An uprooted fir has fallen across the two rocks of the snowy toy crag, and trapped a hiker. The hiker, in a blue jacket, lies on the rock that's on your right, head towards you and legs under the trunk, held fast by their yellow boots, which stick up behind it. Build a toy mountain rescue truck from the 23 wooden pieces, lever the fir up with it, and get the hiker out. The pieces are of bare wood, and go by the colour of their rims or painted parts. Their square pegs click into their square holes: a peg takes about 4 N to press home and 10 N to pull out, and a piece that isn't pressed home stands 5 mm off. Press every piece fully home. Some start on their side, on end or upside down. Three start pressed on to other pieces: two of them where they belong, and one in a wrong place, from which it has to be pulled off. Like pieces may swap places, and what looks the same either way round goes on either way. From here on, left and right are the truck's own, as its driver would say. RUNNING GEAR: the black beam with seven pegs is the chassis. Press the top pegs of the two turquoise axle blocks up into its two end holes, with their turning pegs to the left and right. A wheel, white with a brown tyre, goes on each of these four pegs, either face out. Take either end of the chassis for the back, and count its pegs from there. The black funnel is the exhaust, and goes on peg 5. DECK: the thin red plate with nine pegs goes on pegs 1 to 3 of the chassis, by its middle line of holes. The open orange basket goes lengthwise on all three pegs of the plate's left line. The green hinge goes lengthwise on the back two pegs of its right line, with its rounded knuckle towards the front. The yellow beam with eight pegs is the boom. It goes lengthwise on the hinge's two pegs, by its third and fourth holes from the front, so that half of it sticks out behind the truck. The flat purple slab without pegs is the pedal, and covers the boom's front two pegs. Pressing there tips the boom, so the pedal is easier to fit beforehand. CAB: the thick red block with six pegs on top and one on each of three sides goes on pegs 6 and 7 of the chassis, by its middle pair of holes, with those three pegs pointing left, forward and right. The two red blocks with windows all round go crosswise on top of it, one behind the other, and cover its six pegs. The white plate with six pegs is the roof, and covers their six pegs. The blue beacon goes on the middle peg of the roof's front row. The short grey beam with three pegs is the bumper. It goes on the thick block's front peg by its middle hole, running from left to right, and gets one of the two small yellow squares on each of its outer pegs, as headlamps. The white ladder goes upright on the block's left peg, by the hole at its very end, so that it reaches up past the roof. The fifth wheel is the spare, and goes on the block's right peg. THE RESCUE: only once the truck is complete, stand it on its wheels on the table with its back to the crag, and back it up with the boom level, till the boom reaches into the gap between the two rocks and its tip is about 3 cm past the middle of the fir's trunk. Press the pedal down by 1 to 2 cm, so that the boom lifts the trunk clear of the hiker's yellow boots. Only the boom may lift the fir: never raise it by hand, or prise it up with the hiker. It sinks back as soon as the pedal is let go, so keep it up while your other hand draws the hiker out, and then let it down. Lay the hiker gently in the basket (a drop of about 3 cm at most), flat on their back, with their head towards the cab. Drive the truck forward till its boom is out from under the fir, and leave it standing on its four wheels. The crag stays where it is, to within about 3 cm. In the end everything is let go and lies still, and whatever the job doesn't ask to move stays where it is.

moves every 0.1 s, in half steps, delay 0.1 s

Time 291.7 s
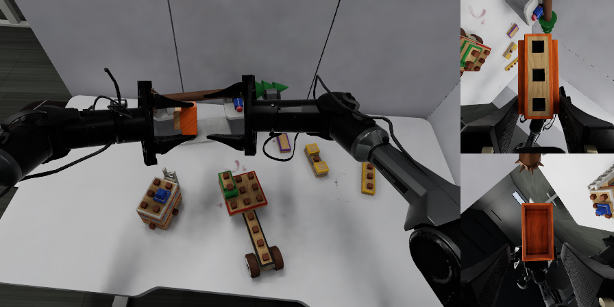C555 R488601339404521519504576435070 L480600335587531538500422562052

R496502502 L497490492495500493490
L497494492
L497496494
L497496494
L499496494
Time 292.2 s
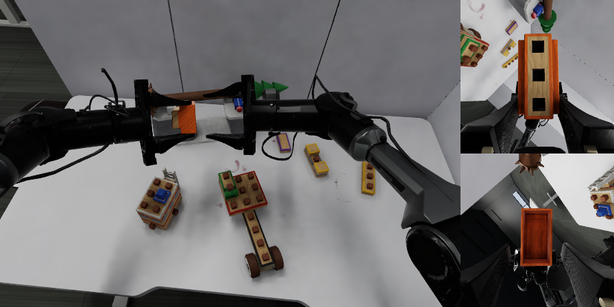C555 R487602339404521519503576435070 L479599335588529538497423564052

L499496494
hold
hold
hold
hold
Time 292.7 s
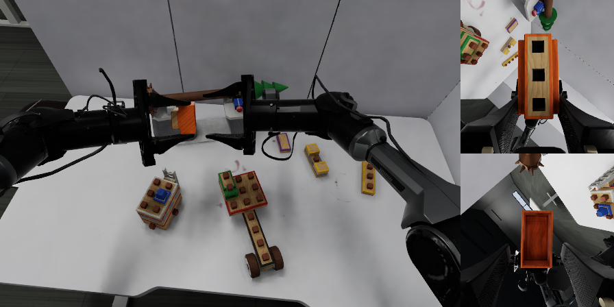C555 R487602339404521519504576435070 L479598334588528538497424565052

R484504502498500500494
R470506504498500502494
R464508506
R473506509
R481506510
R485504510
